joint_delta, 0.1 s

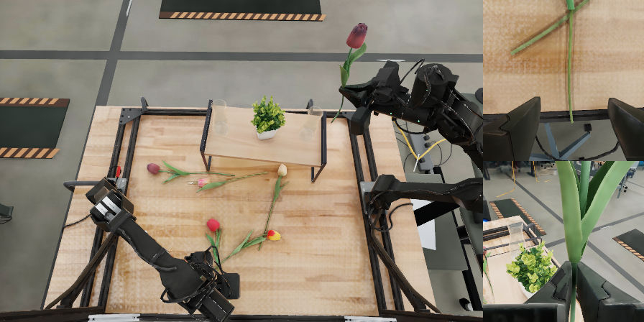R joints -31 53 82 -48 3 -5, 151 -237 437, 56 77 -31, 82 -56 10, 3. L joints -40 130 119 -74 -5 -131, -286 92 115, 1 -14 -99, 3 -99 14, 50. Camera -310 14 1014, 42 -1 -91, 1 -100 1

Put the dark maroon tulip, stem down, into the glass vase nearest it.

R478541496565496482497 L500500500500500500499
